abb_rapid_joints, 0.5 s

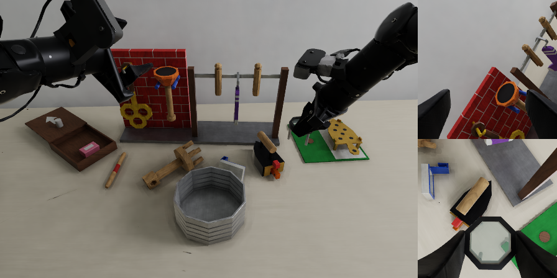R joints 0 122 -91 31 53 -70, 470 -207 119, 26 41 -87, 82 -57 -2, 48. L joints -15 99 -61 44 -27 9, 478 112 279, 83 -52 -21, -49 -50 -71, 77. Camera 5 -20 452, 78 1 -62, 0 -100 -2
T_ROB_R: MoveAbsJ [-0.4,122.3,-90.9,30.7,53.1,-70.3], vmax, fine, tool0;
T_ROB_R: g_MoveTo 47.5;
T_ROB_L: MoveAbsJ [-14.5,98.8,-61.3,44.0,-26.6,8.9], vmax, fine, tool0;
T_ROB_L: g_MoveTo 77.0;

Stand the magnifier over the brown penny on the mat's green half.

T_ROB_R: MoveAbsJ [-6.6,140.7,-113.2,29.3,54.4,-67.8], vmax, fine, tool0;
T_ROB_R: g_MoveTo 2.6;
T_ROB_L: g_MoveTo 78.0;
